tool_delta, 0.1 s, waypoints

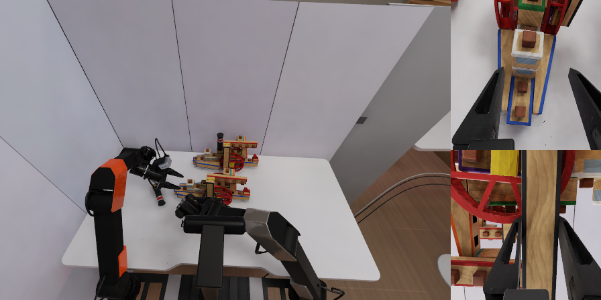R -39 678 401, 4 50 86, -100 -1 5, 31. L -174 687 464, 86 50 -2, 3 -8 -100, 59. Camera 808, 3 72 70, 100 -4 0

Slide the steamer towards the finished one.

R500500500499500500469 L489495505499500501501
